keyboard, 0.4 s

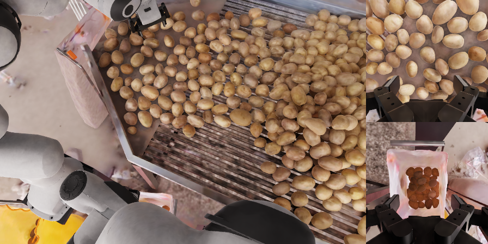R -176 906 27, 19 97 -16, -15 -13 -98, 85. L -115 812 686, 8 99 14, -92 13 -38, 85. Camera 995, 0 93 36, 100 0 0

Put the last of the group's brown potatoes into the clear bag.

R> f2
